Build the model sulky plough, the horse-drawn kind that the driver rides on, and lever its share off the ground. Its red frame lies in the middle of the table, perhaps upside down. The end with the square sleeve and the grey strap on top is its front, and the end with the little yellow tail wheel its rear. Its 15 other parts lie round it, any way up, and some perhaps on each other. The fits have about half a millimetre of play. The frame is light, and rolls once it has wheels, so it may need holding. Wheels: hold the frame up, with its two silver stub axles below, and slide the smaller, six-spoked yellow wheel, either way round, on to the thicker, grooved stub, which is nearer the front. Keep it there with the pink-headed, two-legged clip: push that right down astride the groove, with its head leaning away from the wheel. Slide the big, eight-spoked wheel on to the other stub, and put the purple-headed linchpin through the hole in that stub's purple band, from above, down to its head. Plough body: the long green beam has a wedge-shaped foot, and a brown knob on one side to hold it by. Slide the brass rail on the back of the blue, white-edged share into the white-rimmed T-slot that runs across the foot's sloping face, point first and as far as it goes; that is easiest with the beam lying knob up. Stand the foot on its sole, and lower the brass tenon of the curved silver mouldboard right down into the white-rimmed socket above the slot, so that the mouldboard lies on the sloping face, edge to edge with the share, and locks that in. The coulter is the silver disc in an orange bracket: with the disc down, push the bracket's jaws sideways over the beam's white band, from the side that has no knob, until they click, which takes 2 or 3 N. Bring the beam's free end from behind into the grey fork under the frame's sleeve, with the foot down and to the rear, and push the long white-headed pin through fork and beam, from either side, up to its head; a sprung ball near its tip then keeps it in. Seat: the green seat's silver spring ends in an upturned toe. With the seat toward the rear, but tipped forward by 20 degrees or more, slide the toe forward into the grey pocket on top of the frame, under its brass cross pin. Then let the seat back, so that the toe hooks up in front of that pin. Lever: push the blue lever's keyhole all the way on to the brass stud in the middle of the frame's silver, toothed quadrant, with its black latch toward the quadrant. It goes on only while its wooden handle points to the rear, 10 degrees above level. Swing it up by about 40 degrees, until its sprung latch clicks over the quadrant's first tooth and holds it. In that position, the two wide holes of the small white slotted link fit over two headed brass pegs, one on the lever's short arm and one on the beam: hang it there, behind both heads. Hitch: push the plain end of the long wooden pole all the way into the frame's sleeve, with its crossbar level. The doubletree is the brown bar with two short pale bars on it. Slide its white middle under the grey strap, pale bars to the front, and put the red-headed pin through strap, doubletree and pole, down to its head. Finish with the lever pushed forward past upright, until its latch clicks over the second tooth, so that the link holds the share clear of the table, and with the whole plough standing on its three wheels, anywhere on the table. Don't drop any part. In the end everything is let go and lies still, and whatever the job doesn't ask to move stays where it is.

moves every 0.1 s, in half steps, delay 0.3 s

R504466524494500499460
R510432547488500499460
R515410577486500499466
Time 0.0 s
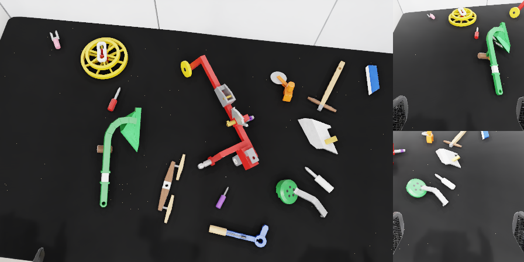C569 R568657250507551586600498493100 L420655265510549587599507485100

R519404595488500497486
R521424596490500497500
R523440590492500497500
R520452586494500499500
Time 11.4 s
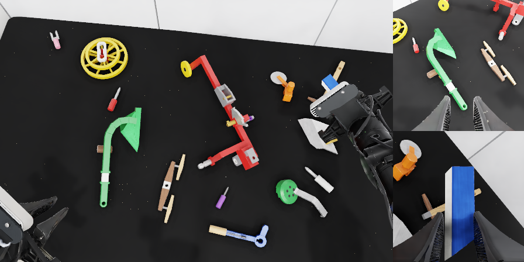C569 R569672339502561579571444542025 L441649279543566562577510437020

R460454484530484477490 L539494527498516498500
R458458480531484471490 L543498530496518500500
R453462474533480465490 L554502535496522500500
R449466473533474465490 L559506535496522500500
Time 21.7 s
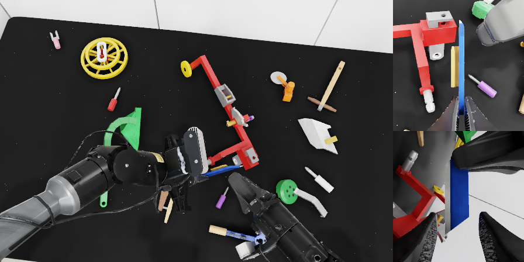C569 R513673296440521577459409493037 L500680299563577511518499402004

hold
hold
hold
R476502500494492497500 L486488525506496499497
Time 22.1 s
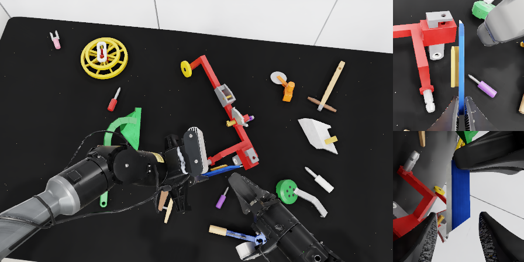C569 R514674296440522577459409494037 L500680299563577511518499402004

R450504501489482493500 L474476549510490499497
R430504505487476493500 L464468568514488499497
R444498503491482495500 L472472549510490497497
R444502503491482491500 L470468547512490497497
R440508504489480487500 L462466550514490499497
R430508507486478483500 L457460560516488499497
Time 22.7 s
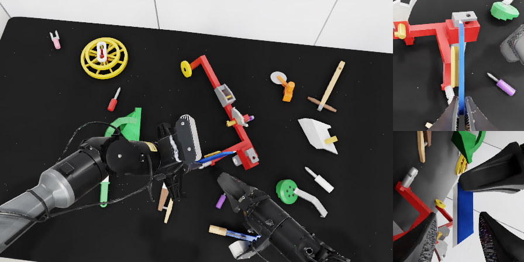C569 R507674296435528570457410495037 L496678307562576518524503403004

R448508505489484487500 L466468545512492501497
R453506508492488483500 L464466544512492501497
R451504513494488478500 L458464546514490501497
R446502519494486474500 L451460553514488501497
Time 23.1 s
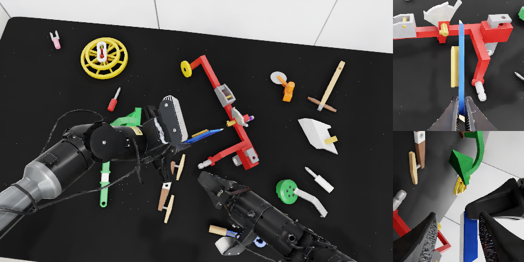C569 R498675297430536561452413496037 L490674316561574527531509405004

R459502514494490480500 L462468540512492501497
R464504519498494478500 L459466538512492501497
R460502526500498476500 L452464541514490503497
R455498534501500472500 L444458547516488502497
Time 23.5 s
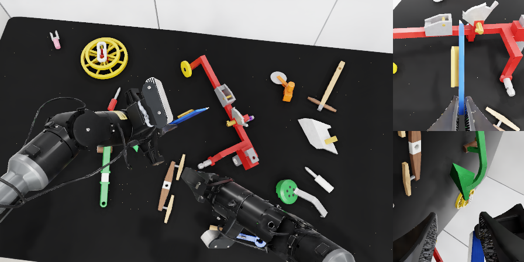C569 R492674298430544556444417495037 L484670323559573534536514408004

R466500525502500478500 L459466536512492503497
R458514522502500478500 L457464534512492503497
R442528526502498474500 L449462535512490503497
R428536529503498470500 L439456540514488505497
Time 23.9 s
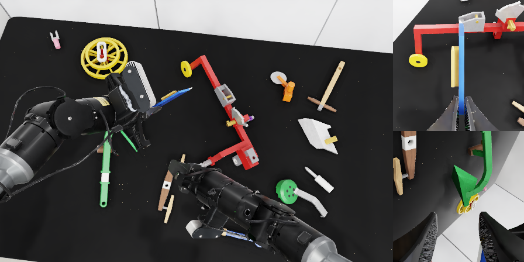C569 R486674303436555554432427494037 L475664331555571544543521412004

R448528519504500478500 L453464531512490503497
R448524521508504479500 L452464527513490505497
R440522526512506479500 L443462529513488505497
R429522531516508476500 L435456534514486505497
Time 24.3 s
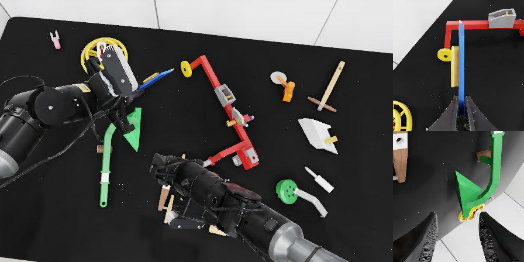C569 R477678307444563554423437493037 L467659338551569551548527416004

R448516521510506483500 L450464525512490503497
R450512519515508485500 L450462521512490503497
R446508519517508484500 L446462521513490505497
R442506520519510486500 L446460521513490507497
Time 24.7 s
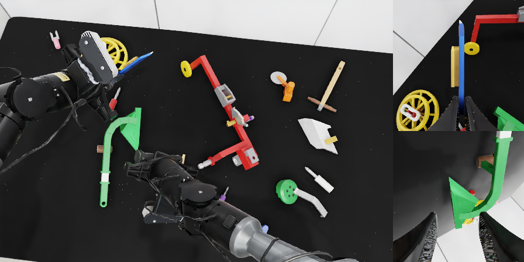C569 R468681310453566559415447491037 L458655343545567559553533422004

R451506515517508486500 L450464519513490505497
R457502510517508490500 L471474509508494503497
R463498508515508493500 L488484503
R466496505516508495500 L496488500
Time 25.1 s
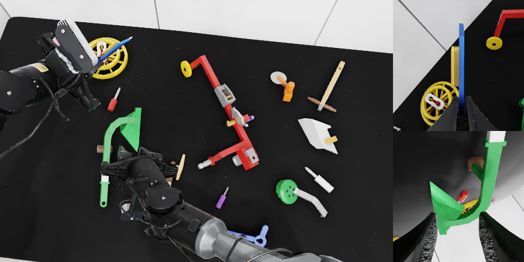C569 R460683313460564565412454491037 L450650347541565564556538426004

R470496505514506497500 L498490498
R474498502512506497500 L500490498
R476498502510504497500 L502488498
R478498502510504497500 L500492500
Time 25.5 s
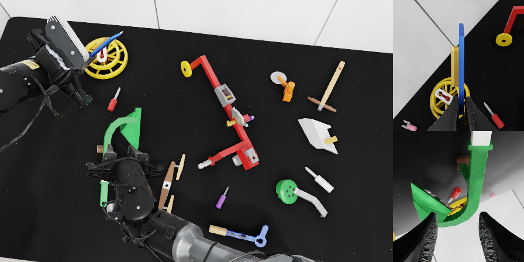C569 R454683314465560572409459491037 L446649348538564567558540429004

R478498502510504497500 L500496500
R480498502508504497500
R486498501506502497500
R492500499
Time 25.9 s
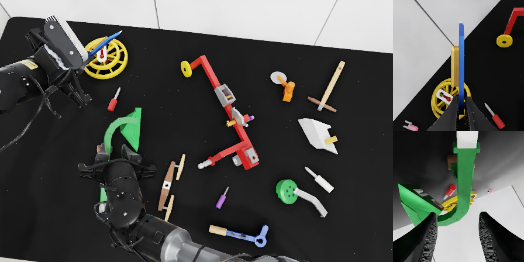C569 R451683315468556576409460491037 L446648348538563567558541429004

R494500499
R494500499
R494500499
R494500499
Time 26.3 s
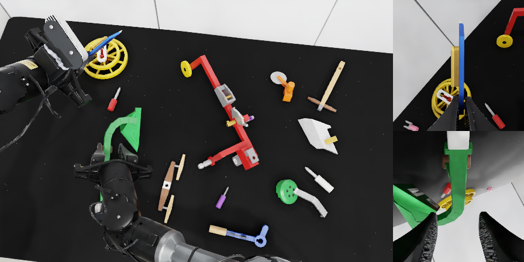C569 R450682315469555578408461491037 L446647348538563567558541429004

hold
hold
hold
hold
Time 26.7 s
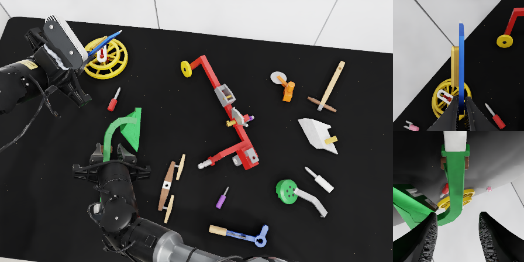C569 R449683315470554578408461491037 L446647348538563568558541429004

R495512513
R492522523
R493528529
R496522522
R496516522
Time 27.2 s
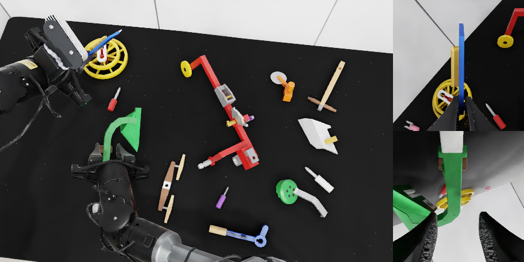C569 R448683315470554579408461491037 L446647348538563568558541429004

R496510520
R494510521
R496510516
R496510516
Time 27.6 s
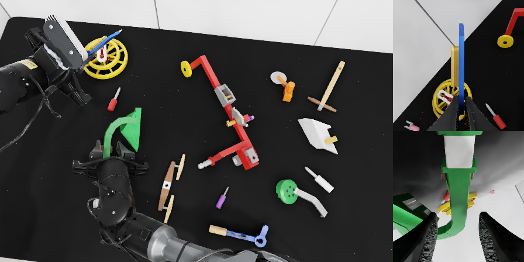C569 R447687318471554579408462492037 L446647348538563568558541429004

R494510517
R494510519
R495508514
R499504508
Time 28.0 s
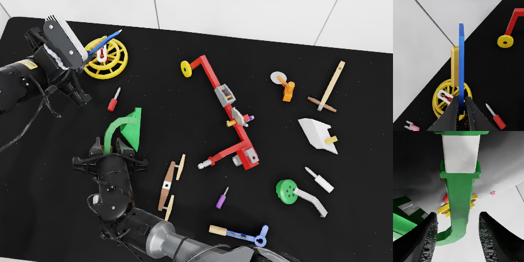C569 R447689321471554579408463492037 L446647348538563568558541429004

R498504504
hold
hold
hold
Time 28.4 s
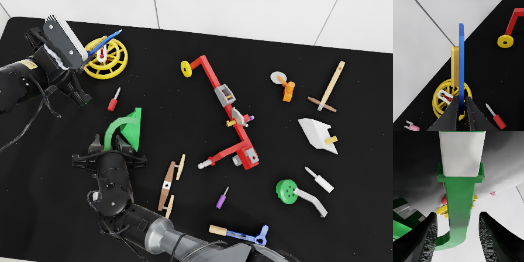C569 R446689322471553580407463491037 L446647348538563568558541429004

hold
R500500502498498500463
R500500502500498500463
R500500500500500500479
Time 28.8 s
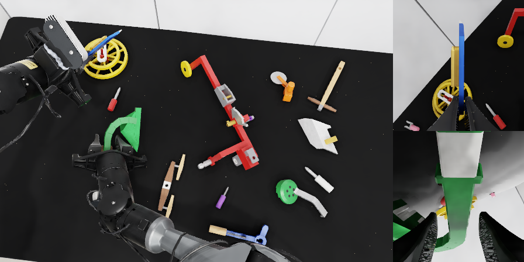C569 R446690322470554579408462491037 L446647348538563568558541429004

R500498500500500500487
R500498500500500500487
R500498500500500500487
hold
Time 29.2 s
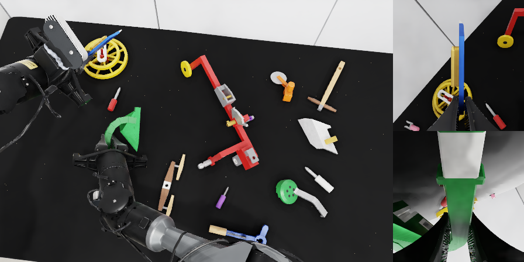C569 R446690323470554578408462491014 L446647348538563568558541429004

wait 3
R502478500
R502460500
R508448503500488500490
R515438507502478502490
R527434508504464504490
R534440503504456504490
R541448488504452504490
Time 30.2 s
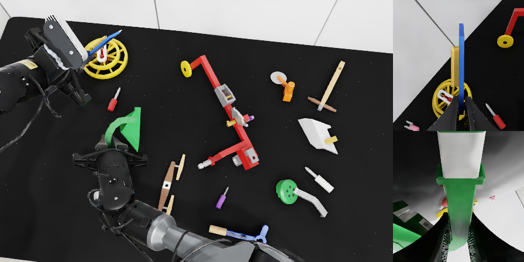C569 R447688322469557576408463489014 L446647348538563568558541429004

R544450476507448505490
R546448457507448507490 L510514483497510508497
R549448445505446510490 L521528464494518517497
R550450435505452514490 L529540449490526523497
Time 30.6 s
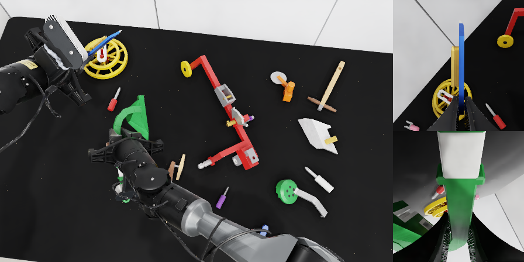C569 R452682323454557568412461473014 L446647348538563568558541429004

R548454429505454516490 L532546439486532525497
R539458440505466514490 L525540445488528521497
R534460437503468516490 L521538448490526521497
R537460428505468516490 L519538446490526521497
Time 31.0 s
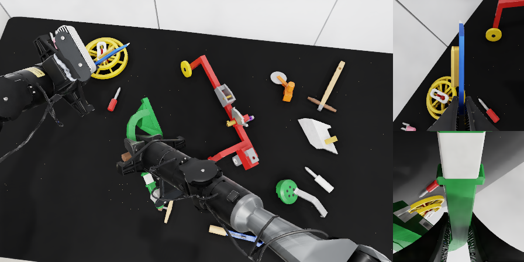C569 R462676315432554550427458447014 L449651343538567563548544424004

R541460422505466516490 L519538444490526521497
R541460420506468518490 L515538444488528521497
R539460418504470518490 L513536445488526521497
R538462416504470520490 L511536445490526521497
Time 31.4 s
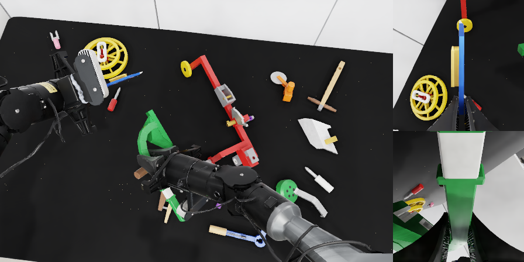C569 R470672305421548538440453436014 L452656335539574554531545416004

R526468437503478516490 L508528457491520515497
R523470444503480514490 L507532447490526519497
R523470446503482514490 L506540435488532525497
R516476458503486510490 L505546421487538529497
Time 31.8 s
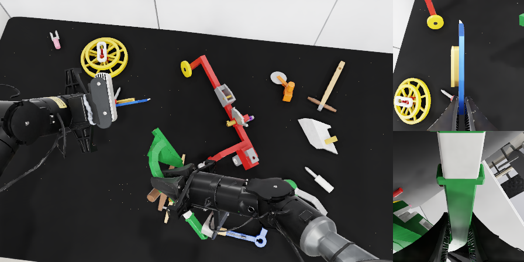C569 R476668294413542527453449428014 L454661328538580547517544412004

R507482471503490508490 L500550416485540532497
R500486484503494506490 L494546418485540530497
R501488490 L491542425486536527497
R499486490 L490532441490528523497
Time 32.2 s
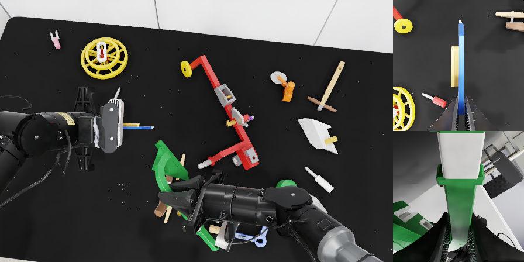C569 R480665287409537520462447424014 L456666320535585538498541409004

R499486492 L502522454492520517497
R499490492 L513514463493514511497
R499494494 L512508473493508507497
L512506479494504505497
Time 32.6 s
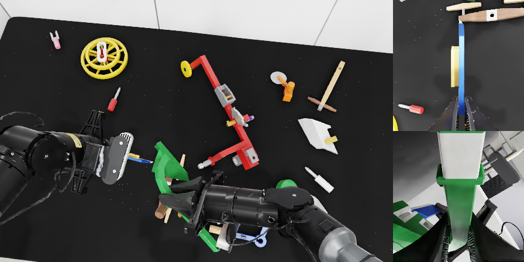C569 R480665286409536519463448423014 L455672308529592527475535410004

L512504483494500505497
L515504485494500505497
L509502487
L506502495
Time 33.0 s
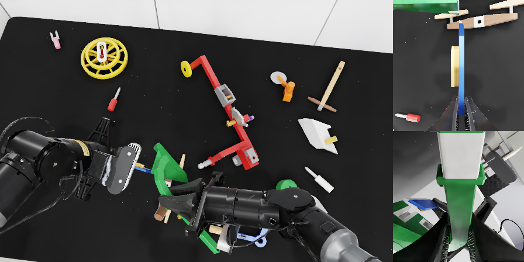C569 R480664285408534518465447422014 L458673304528593524468533411004

L504500500
L506500501
L508502499
L510502497
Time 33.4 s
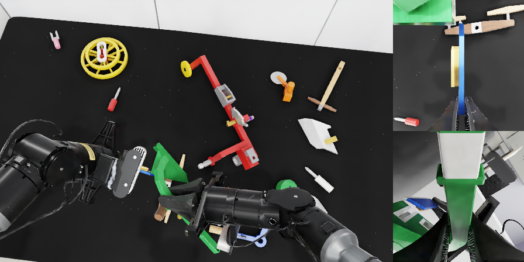C569 R480664285408534518465447422014 L460673303527593524468532411004

L510502495
L508502495
L504504498
hold
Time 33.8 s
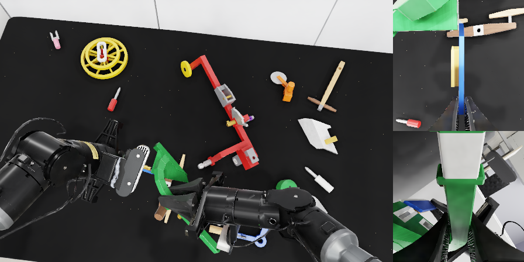C569 R480664285408534518465447422014 L461672304527593524468532411004

hold
hold
hold
hold
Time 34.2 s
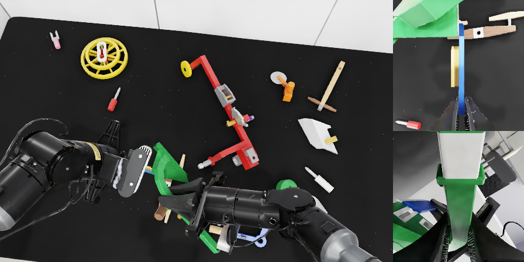C569 R480664285408534518465447423014 L462672303527593524468532411004

hold
hold
hold
hold
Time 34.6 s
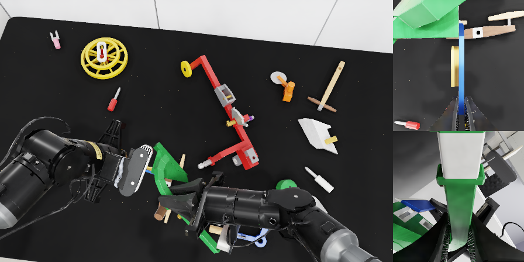C569 R480664285408534518465447423014 L462673303526594523468531410004

L502502496500500498497
L505502491
L505502493
L503502494
L500502496
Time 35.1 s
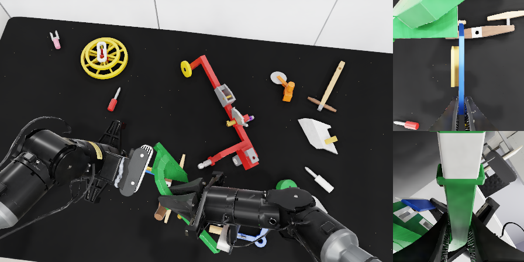C569 R480664285408534518465447423014 L462673303526594522467530410004

L500502496
L500504496
L500502498
hold
hold
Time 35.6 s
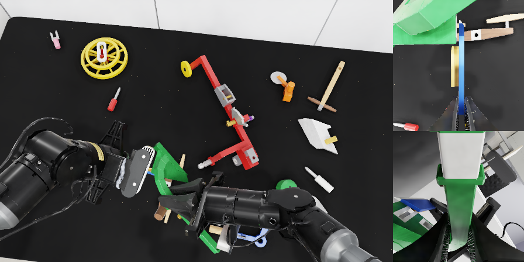C569 R480664285408534518465447423014 L463673303526594522467530410004

hold
hold
hold
hold
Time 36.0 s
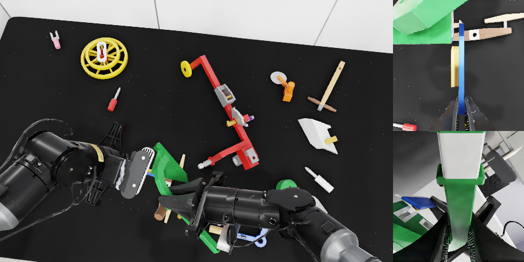C569 R480664285408534518465447423014 L462673302526594522467530410004

hold
L502500498500498498497
L504500498
L506500499
L508498501
L510498501
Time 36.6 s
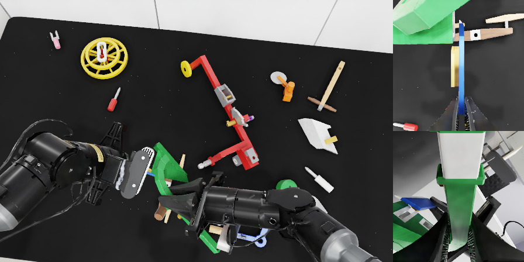C569 R480664285408534518465447423014 L462673302526594522468530410004

L510498503
L510498503
L510496503
L510494503
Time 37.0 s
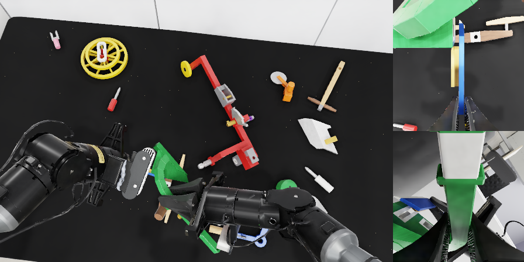C569 R480664285408534518465447423014 L463673302527594522468530410004

L506492503
L506496503499504494497
L508500503497506488497
L510502503494508482497
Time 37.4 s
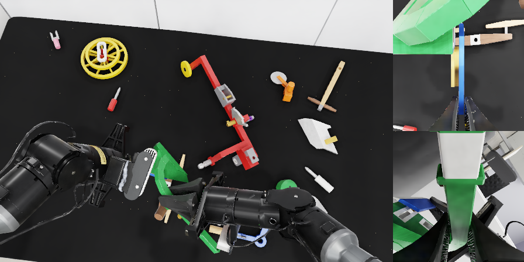C569 R480664285408534518465447423014 L464673302527594522469530410004

L512506503494508478497
L514506503494508478497
L518506502494508480497
L518504500497506486497
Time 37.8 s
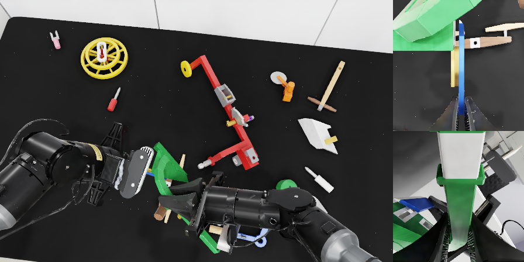C569 R480663285408534518465447422014 L464673302531593520469530410004

L516500499497504492497
L514498497497502494497
L514498497
L514498497
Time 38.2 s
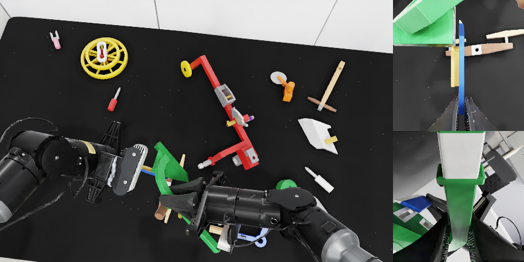C569 R480663285408534518465447423014 L465674302540590517468531410004

L514498497
L512498497
L512496497
L510496497
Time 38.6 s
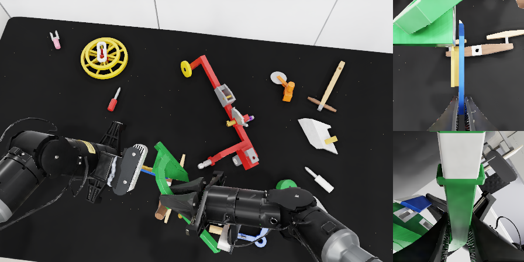C569 R480664286408534519465447423014 L465674303541590517469531410004

L508496497
L508496497
L508496497
L508496497
L508496497
L508496497
L508496497
L508496497
L508496497
R498498498 L508494497
L500498500
L492500505
L484502505
L478504504
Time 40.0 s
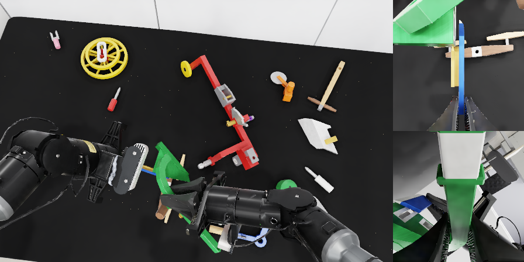C569 R481664286408534519464447423014 L465675303541590516469530410004

L474504502500498502497
L468506503501498506497
L472502501501494512497
L474500498504492518497
